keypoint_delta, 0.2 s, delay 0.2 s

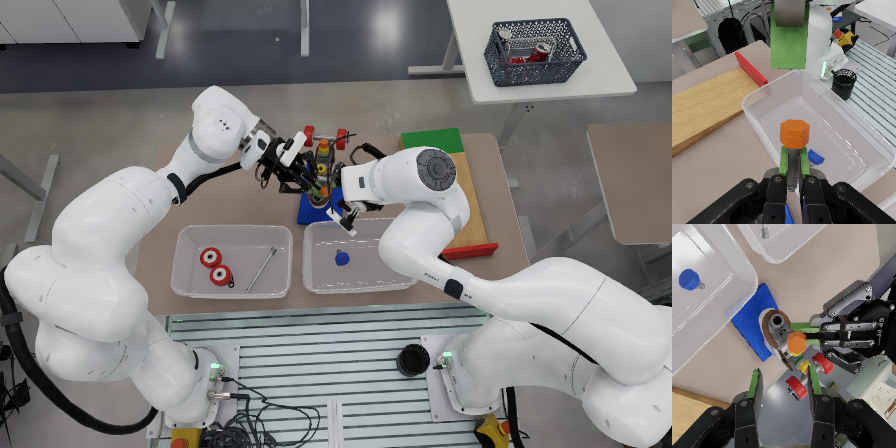R 23 821 478, -41 83 37, -74 -54 40, 43. L -36 888 515, 74 56 -38, -52 12 -85, 11. Camera 1179, 1 90 43, 100 -1 0

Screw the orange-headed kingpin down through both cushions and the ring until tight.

R484508504497498503504503499 L501496498506498509495501491
